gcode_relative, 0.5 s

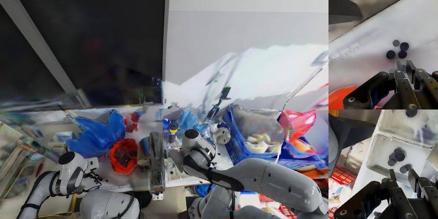R 239 -144 169, -11 -7 -99, 86 50 -12, 27. L 178 473 93, 0 0 -100, 38 93 0, 14. Camera -52 35 1065, 65 -3 -76, 0 -100 3

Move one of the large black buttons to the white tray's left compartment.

T1 G91 G1 X-10.5 Y17.3 Z-50.9 A-0.1 B-0.1 C0.1 S26.7
T2 G91 G1 X0.0 Y0.0 Z0.0 A0.0 B0.0 C0.0 S0.1
